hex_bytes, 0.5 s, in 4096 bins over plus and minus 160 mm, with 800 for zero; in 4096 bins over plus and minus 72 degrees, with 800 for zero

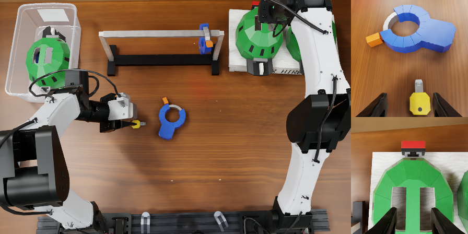R 270 703 540, 3 84 54, 100 0 -7, 33. L -125 834 273, 73 68 11, 5 10 -99, 43. Camera 894, 0 95 31, 100 0 0

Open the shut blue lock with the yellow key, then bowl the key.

800800800800800800A566C48699197AF81678D8CB
